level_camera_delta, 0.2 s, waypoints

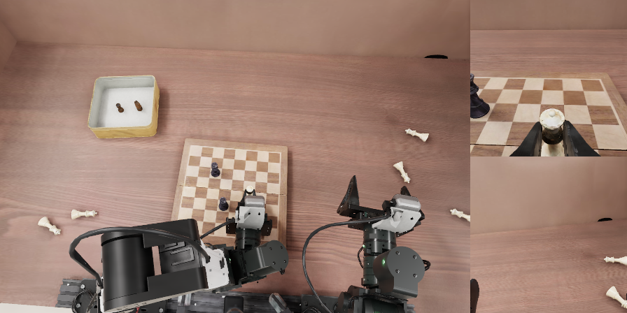R 291 621 222, 19 4 98, 98 7 -19, 96. L 33 733 244, 5 18 98, 100 0 -5, 16. Camera 809, 0 90 43, 100 0 0

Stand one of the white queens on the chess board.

R500500500500500500500 L499508500499500500484
